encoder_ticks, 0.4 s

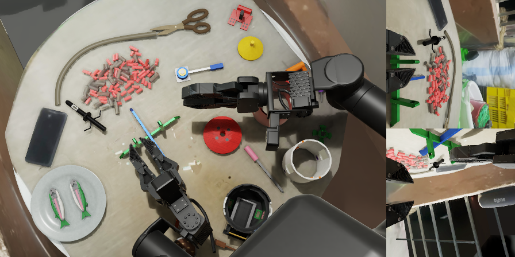R joints 11 -34 5 -88 64 -48 -14, 399 -131 148, 60 79 -9, 19 -4 98, 30. L joints -26 27 -94 -91 44 -20 73, 393 20 56, 94 -3 -34, -3 -100 0, 23. Camera 182 20 1005, 17 -13 -98, -61 -79 0
2170,1661,2104,1048,2774,1500,1894,30,1748,2350,979,1016,2544,1815,2876,23

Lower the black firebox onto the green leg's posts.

2170,1661,2104,1048,2774,1500,1894,30,1751,2357,975,1001,2542,1821,2886,25
